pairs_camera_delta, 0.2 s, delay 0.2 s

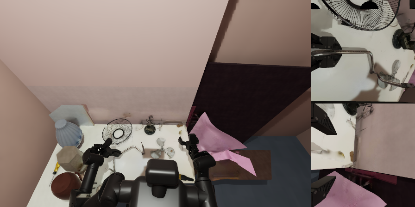R 271 294 1218, -8 -25 96, 100 -6 6, 108. L -317 441 1203, 52 38 76, 56 52 -64, 12. Camera 1256, 2 -65 -76

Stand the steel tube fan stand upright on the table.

L: position x=-12 y=+2 z=+0 rotation rx=-3.4 ry=+0.2 rz=-1.1 grip=-12
